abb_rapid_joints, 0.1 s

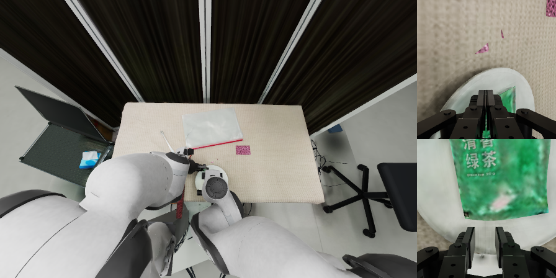R joints 2 -2 52 -168 24 167 -16, 211 0 46, -4 5 -100, 2 -100 -5, 20. L joints -34 10 13 -155 -98 140 24, 335 26 41, 4 -67 -74, 1 -74 67, 1. Camera 197 10 866, 36 1 -93, 3 -100 0
T_ROB_R: MoveAbsJ [1.6,-2.2,51.9,-168.4,24.2,167.0,-16.3], vmax, fine, tool0;
T_ROB_R: g_MoveTo 20.4;
T_ROB_L: MoveAbsJ [-34.3,10.2,12.7,-154.9,-98.3,139.8,24.3], vmax, fine, tool0;
T_ROB_L: g_MoveTo 1.4;

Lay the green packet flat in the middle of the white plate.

T_ROB_R: MoveAbsJ [9.0,-14.7,51.8,-169.5,40.3,157.6,-24.0], vmax, fine, tool0;
T_ROB_L: MoveAbsJ [-34.3,5.7,13.0,-153.7,-91.2,140.8,16.5], vmax, fine, tool0;
T_ROB_L: g_MoveTo 0.3;
